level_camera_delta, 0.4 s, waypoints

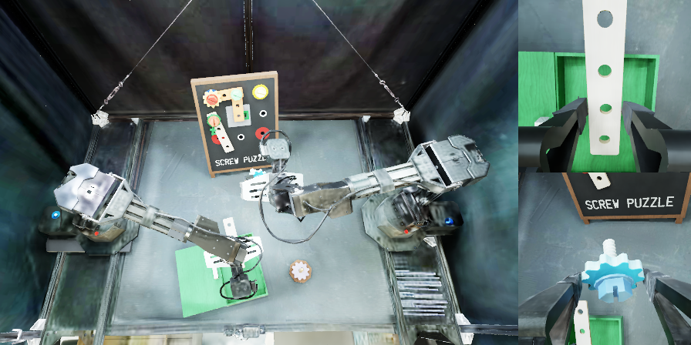R -2 700 325, -37 72 58, 93 27 25, 53. L -69 875 183, -4 98 19, 96 -1 27, 30. Camera 962, 0 90 44, 100 0 0

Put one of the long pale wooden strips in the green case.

R515510465499492501459 L530512454482502496470
